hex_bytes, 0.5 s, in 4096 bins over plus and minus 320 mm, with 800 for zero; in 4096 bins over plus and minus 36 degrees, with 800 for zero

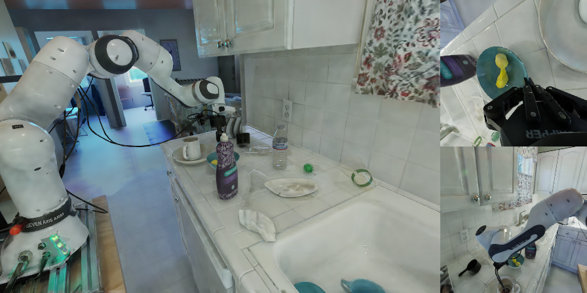R -26 410 907, 4 89 -46, -7 46 89, 4. Camera 476, -3 39 92, 100 8 0

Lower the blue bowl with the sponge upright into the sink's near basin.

A6F57474A75478578FFFF
